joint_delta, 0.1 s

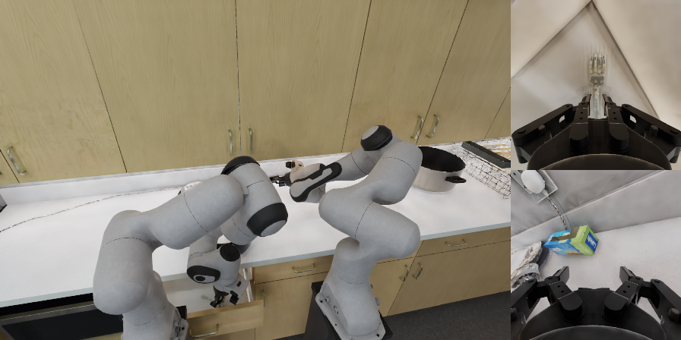R joints -53 70 43 -117 -47 199 -42, 665 -235 75, 63 53 -58, 25 -84 -49, 85. L joints -83 63 25 -150 29 207 -14, 181 108 -127, 11 16 -98, -80 60 1, 20. Camera -451 86 889, 83 -16 -53, -19 -98 0

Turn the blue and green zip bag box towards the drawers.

R500500500500500500500501 L501490502495504497500499
